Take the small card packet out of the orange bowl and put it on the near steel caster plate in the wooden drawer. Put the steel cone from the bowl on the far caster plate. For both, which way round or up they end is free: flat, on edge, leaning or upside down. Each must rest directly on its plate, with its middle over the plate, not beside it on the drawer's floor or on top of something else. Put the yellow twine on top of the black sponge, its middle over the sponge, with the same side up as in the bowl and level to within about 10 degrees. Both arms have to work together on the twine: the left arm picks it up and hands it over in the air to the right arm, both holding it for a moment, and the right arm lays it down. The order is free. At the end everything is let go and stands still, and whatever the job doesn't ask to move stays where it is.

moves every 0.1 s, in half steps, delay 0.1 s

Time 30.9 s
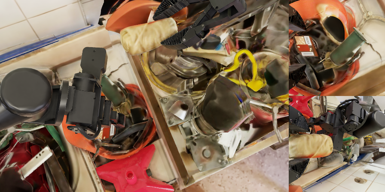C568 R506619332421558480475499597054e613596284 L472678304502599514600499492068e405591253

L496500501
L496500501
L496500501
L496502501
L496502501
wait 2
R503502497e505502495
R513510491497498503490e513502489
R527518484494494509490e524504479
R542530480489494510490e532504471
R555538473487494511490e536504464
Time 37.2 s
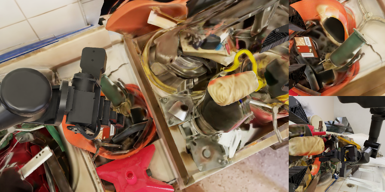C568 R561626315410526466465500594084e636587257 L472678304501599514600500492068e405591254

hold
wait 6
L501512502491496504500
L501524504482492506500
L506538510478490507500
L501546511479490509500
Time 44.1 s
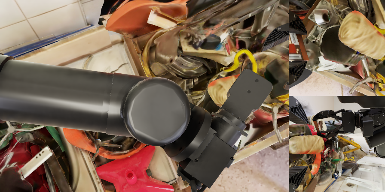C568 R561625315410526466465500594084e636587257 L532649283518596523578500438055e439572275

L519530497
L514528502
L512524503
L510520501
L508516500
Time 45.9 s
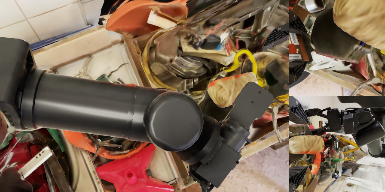C568 R561625315410526466465500594084e636587257 L537660284518596523578500437055e445580276

L500496500500500500512
L500494500500500500505
L498480499
L494466498
L485444502
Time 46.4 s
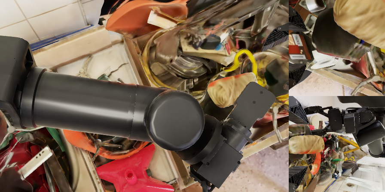C568 R561625315410526466465500594084e636587257 L537658283518596522577500437067e444579276

L476428504
L467428514
L458438520
L461456521
L471468515
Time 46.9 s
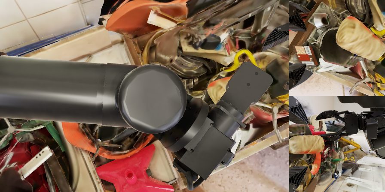C568 R561625315410526466465500594084e636587257 L529644285518596522577500437067e437571274

L486484507
L495492503
L500496500
L499496502
L499496502
L499496502
L499496502
L499496502
hold
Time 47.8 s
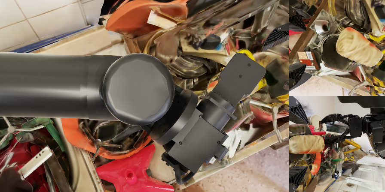C568 R561625315410526466465500594084e636587257 L526641286518596522577500437067e434569273

hold
hold
hold
hold
hold
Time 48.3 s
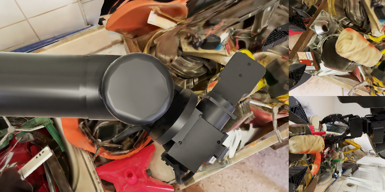C568 R561625315410526466465500594084e636587257 L526641286518596522577500437067e434569273

hold
hold
hold
hold
hold
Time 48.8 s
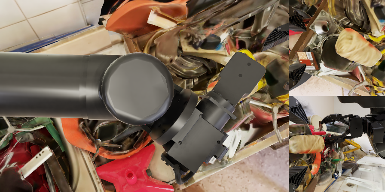C568 R561625315410526466465500594084e636587257 L526641286518596522577500437067e434569273

hold
hold
hold
hold
hold
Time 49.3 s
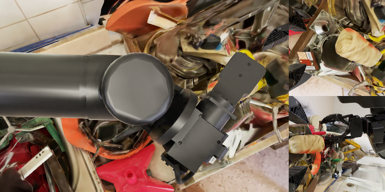C568 R561625315410526466465500594084e636587257 L526641286518596522577500437067e434569273

done
